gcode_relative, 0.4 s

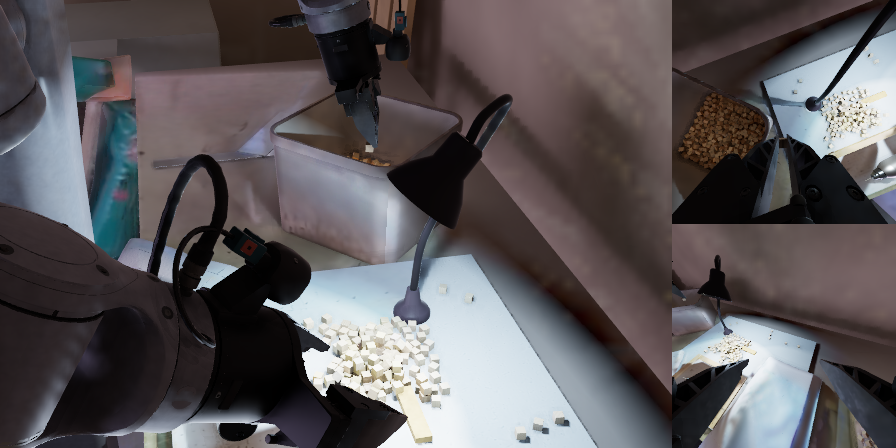R 251 -389 286, 75 34 -57, 40 -92 -1, 82. L 397 144 199, 25 -9 -96, -37 -93 0, 8. Camera 151 -793 655, 18 84 -51, 98 -21 0

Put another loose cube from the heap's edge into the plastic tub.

T2 G91 G1 X37.3 Y147.1 Z-5.7 A0.3 B-0.2 C36.5 S0.0
